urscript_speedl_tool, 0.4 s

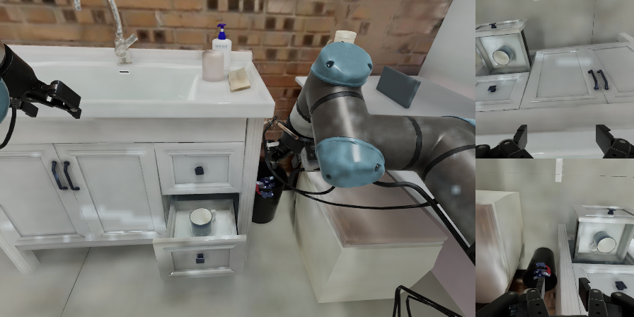R 134 359 500, -6 89 46, -99 0 -13, 47. L -375 251 496, 2 80 59, -100 2 1, 88. Camera 897, 3 58 82, 100 -5 0

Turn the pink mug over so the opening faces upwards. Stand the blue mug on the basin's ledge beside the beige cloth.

speedl(in_tool([-0.012, 0.226, 0.179, -0.12, 0.04, -0.21]), a=5) # right
rq_move(151) # right
speedl(in_tool([-0.232, -0.129, 0.062, 0.13, -0.24, 0.18]), a=5) # left
rq_move(0) # left
